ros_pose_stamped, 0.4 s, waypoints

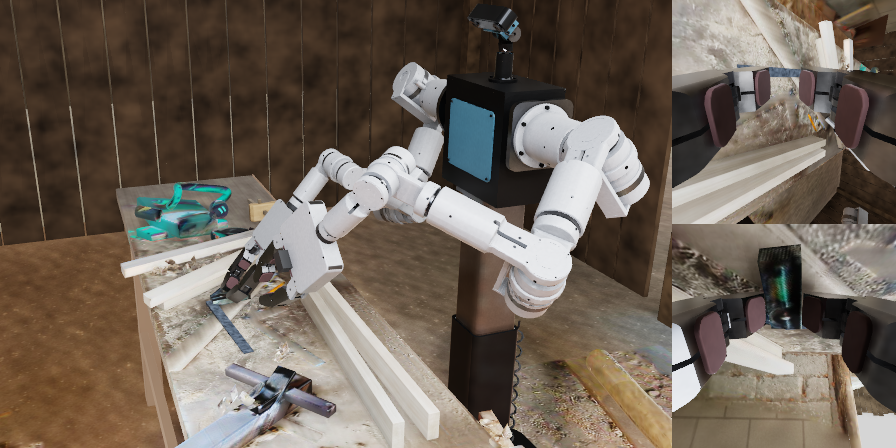R 679 -182 19, 65 1 -76, 0 100 1, 38. L 665 143 173, 28 -68 -68, 2 -71 71, 41. Camera 1034 1613 878, -32 -88 -34, -94 34 0
right_pose: {position: {x: 0.6786, y: -0.1815, z: 0.0189}, orientation: {x: 0.004, y: 0.939, z: 0.004, w: 0.344}}
right_gripper: {position: 0.0376}
left_pose: {position: {x: 0.6647, y: 0.1428, z: 0.1732}, orientation: {x: 0.915, y: 0.062, z: 0.127, w: 0.379}}
left_gripper: {position: 0.0407}

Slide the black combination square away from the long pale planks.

right_pose: {position: {x: 0.7153, y: -0.1533, z: 0.0190}, orientation: {x: 0.015, y: 0.938, z: -0.005, w: 0.348}}
right_gripper: {position: 0.0370}
left_pose: {position: {x: 0.6646, y: 0.1428, z: 0.1731}, orientation: {x: 0.914, y: 0.061, z: 0.127, w: 0.379}}
left_gripper: {position: 0.0404}
